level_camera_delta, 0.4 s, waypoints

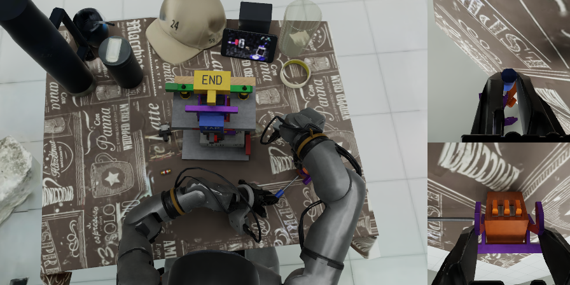R 216 803 183, 20 95 -22, 74 0 67, 53. L 133 834 92, 80 59 6, -51 63 58, 11. Camera 873, -2 96 27, 100 2 0

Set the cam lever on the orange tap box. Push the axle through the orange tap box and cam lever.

R500502499499500500459 L505499501499500501489
